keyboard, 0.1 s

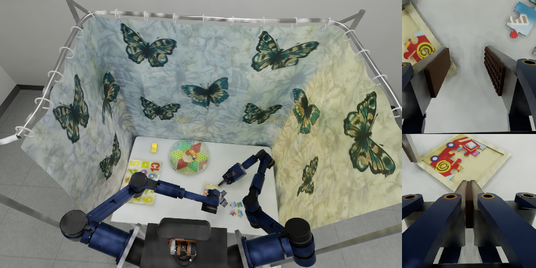R 151 1368 548, -69 64 -34, -44 0 90, 0. L 146 1359 444, 20 96 20, 69 1 -72, 38. Camera 1390, 1 82 57, 100 -2 0

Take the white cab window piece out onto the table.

L> a15 w11 i1 q5
